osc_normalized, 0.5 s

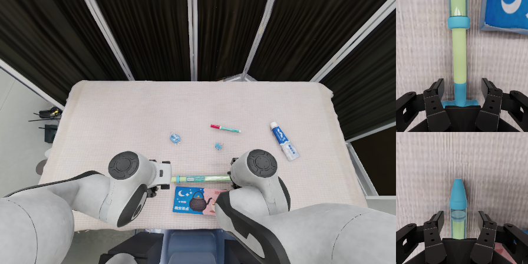R 370 -145 38, 0 0 -100, -99 -11 0, 52. L 335 175 35, -1 0 -100, -99 -11 1, 56. Camera 281 -1 749, 37 3 -93, 8 -100 0

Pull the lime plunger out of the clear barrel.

[-0.001, -0.001, -0.013, 0.000, 0.000, 0.000, -0.13, -0.002, 0.002, -0.014, 0.000, 0.000, 0.000, -0.23]
